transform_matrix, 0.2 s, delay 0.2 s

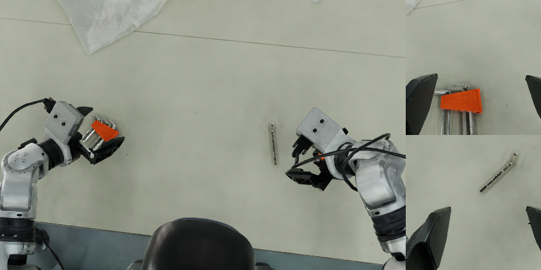R 295 -135 85, 19 54 -82, 87 -48 -12, 72. L 306 217 62, 68 -57 -45, -56 -81 18, 83. Camera -1 -10 1048, 31 5 -95, 15 -99 0
right matrix: 0.464 0.866 0.186 0.295 0.689 -0.485 0.539 -0.135 0.557 -0.122 -0.822 0.085; gripper: 0.072
left matrix: 0.466 -0.562 0.683 0.306 -0.135 -0.808 -0.573 0.217 0.874 0.175 -0.453 0.062; gripper: 0.083

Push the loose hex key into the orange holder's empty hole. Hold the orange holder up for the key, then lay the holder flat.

right matrix: 0.348 0.936 0.046 0.311 0.880 -0.343 0.329 -0.130 0.324 -0.074 -0.943 0.074; gripper: 0.062
left matrix: 0.469 -0.547 0.693 0.304 -0.188 -0.829 -0.527 0.222 0.863 0.117 -0.492 0.055
